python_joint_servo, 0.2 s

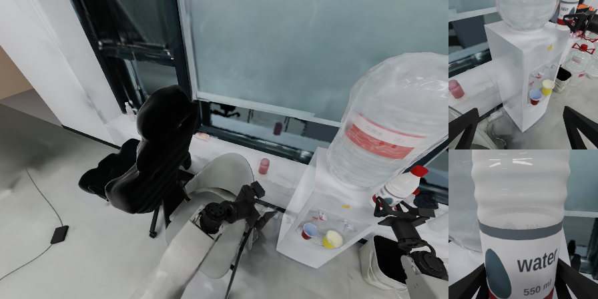R joints 25 -23 -24 103 -30 8 7, 491 -550 904, 98 -16 8, -16 -99 0, 59. L joints 2 21 -31 -117 10 34 31, 465 -85 934, 40 -85 -34, -90 -43 1, 88. Torso joints -310. Base. Camera 160 61 1477, 73 0 -69, -1 -100 0
right.servo_j([0.443, -0.393, -0.415, 1.790, -0.528, 0.141, 0.126])
right.gripper.move(0.059)
left.servo_j([0.041, 0.373, -0.539, -2.043, 0.171, 0.598, 0.539])
left.gripper.move(0.088)
torso.move(-0.310)
base.move(0.000, 0.000, 0.000)

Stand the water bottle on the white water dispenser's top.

right.servo_j([0.424, -0.396, -0.403, 1.763, -0.524, 0.143, 0.126])
right.gripper.move(0.047)
left.gripper.move(0.090)
